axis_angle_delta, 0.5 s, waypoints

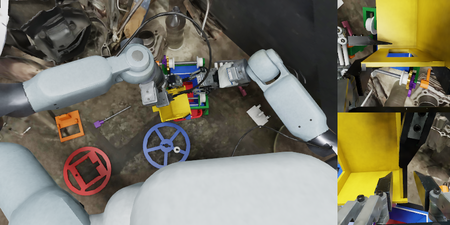R 394 -16 274, 2 84 -54, 95 15 27, 29. L 384 15 294, 5 -32 -95, -6 95 -32, 68. Camera 104 48 1194, 22 -2 -98, -9 -100 0

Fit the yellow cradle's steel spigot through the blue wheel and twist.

right position: 0.0 -3.0 1.8; rotation: -0.76 0.42 -0.50 0.1; gripper: 3.5
left gripper: 2.7
